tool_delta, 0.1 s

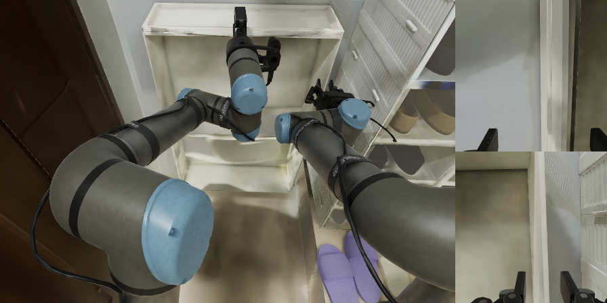R 327 532 763, 11 -11 99, 99 3 -10, 37. L 27 343 764, -5 -3 100, -2 100 3, 87. Camera 1140, 0 76 65, 100 0 0

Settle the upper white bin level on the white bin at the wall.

R542502453500500500499 L494464449500500500501
